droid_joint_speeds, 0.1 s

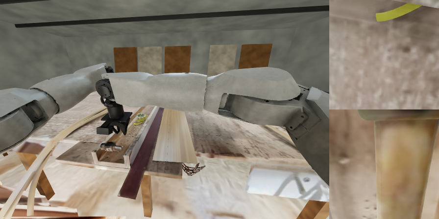R joints -113 2 98 69 -14 12 87, 574 248 73, 16 -1 -99, 13 99 1, 26. L joints 107 37 -94 -46 8 12 93, 800 348 115, 16 -9 -98, -99 -5 -16, 89. Torso joints -625. Base. Camera 143 61 341, 94 -1 -35, -1 -100 0

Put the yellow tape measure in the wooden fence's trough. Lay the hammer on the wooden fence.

[0.27, 0.01, -0.14, 0.08, 0.24, -0.07, 0.01, 1.00, 0.00, 0.00, 0.00, 0.00, 0.00, 0.00, 0.00, 0.00, 0.000, 0.000, 0.000, 0.00]
